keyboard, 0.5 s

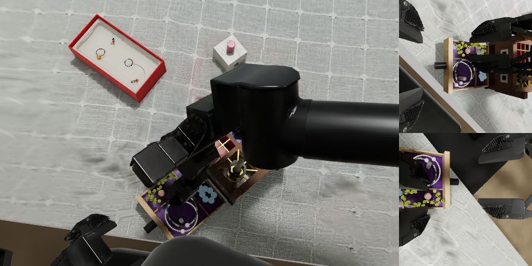R -67 807 114, -38 87 -32, -64 0 77, 27. L -127 810 16, 47 79 39, 64 0 -77, 73. Camera 867, 0 97 26, 100 0 0

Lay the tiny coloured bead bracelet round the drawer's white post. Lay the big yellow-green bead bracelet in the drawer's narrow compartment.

R> a1 f11 s1 x7
